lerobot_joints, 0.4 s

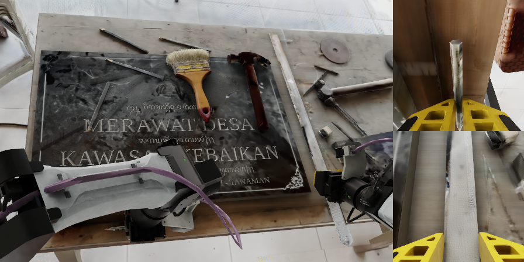R joints -37 99 42 1 -29 -37, 340 -467 21, 68 9 -72, 15 -99 1, 29. L joints -61 130 100 -71 -4 20, 196 -26 16, -3 19 -98, -99 -15 0, 6. Camera 2 7 719, 51 -19 -84, -1 -98 22
{"right_j1.pos": -37.4, "right_j2.pos": 99.0, "right_j3.pos": 41.6, "right_j4.pos": 1.4, "right_j5.pos": -29.2, "right_j6.pos": -36.7, "right_grip.pos": 31, "left_j1.pos": -61.4, "left_j2.pos": 129.6, "left_j3.pos": 100.3, "left_j4.pos": -70.8, "left_j5.pos": -3.9, "left_j6.pos": 19.8, "left_grip.pos": 6}

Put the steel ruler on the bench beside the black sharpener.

{"right_j1.pos": -37.4, "right_j2.pos": 100.0, "right_j3.pos": 41.4, "right_j4.pos": 1.5, "right_j5.pos": -28.7, "right_j6.pos": -36.5, "right_grip.pos": 0, "left_j1.pos": -61.4, "left_j2.pos": 129.7, "left_j3.pos": 100.2, "left_j4.pos": -70.8, "left_j5.pos": -3.9, "left_j6.pos": 19.8, "left_grip.pos": 0}
